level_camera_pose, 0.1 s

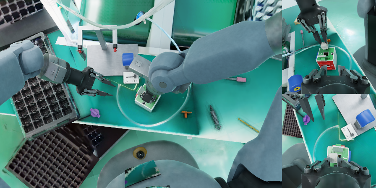R 17 988 180, -16 99 -2, 47 10 87, 17. L -98 975 194, 74 65 -16, -39 22 -89, 29. Camera 1129, 0 98 18, 100 0 0
R504747295484599498547510587017 L475744299574565484461522411029

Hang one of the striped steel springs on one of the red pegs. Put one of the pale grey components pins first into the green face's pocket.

R505750295490600499550506587003 L476745300572566478457517411029
